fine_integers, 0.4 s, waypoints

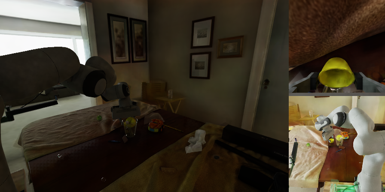R 618 320 36, -17 -43 -89, 94 -34 -1, 58. Camera 117 -427 480, 64 72 -27, 75 -66 0
61840,31981,3638,23054,16182,-5766,5842

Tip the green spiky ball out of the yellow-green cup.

62115,32036,3786,23031,16116,-5754,5419
